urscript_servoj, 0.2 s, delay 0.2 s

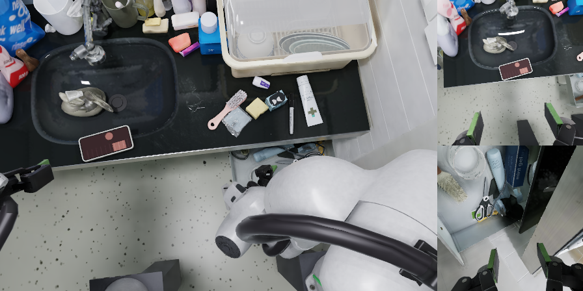R joints 25 25 19 -153 -89 127 38, 310 -175 -24, 49 -52 -70, 86 19 47, 58. L joints 6 -63 6 -161 2 125 9, 344 363 396, 46 1 -89, 2 -100 0, 87. Camera 225 14 990, 20 -2 -98, -11 -99 0
servoj([0.4341, 0.4379, 0.3267, -2.6744, -1.5535, 2.2087, 0.6649]) # right
rq_move(86) # right
servoj([0.1040, -1.0978, 0.1052, -2.8013, 0.0340, 2.1845, 0.1644]) # left
rq_move(1) # left

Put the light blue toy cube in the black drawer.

servoj([0.3456, 0.3362, 0.2985, -2.6195, -1.4989, 2.3086, 0.3648]) # right
